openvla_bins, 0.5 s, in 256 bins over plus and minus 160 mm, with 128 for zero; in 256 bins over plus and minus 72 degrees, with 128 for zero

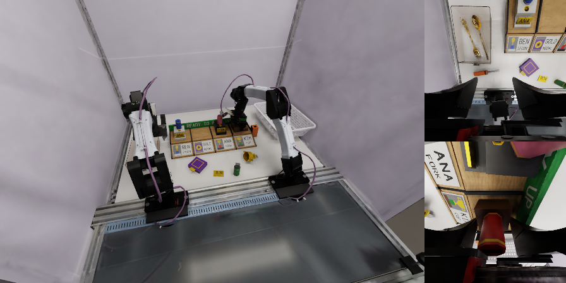R 173 -107 1127, -23 74 63, -21 -67 72, 79. L -271 -16 800, -11 22 97, 98 -14 14, 89. Camera 756, 0 -74 -68

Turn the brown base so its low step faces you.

130 123 120 127 128 128 71 128 128 128 128 128 128 254
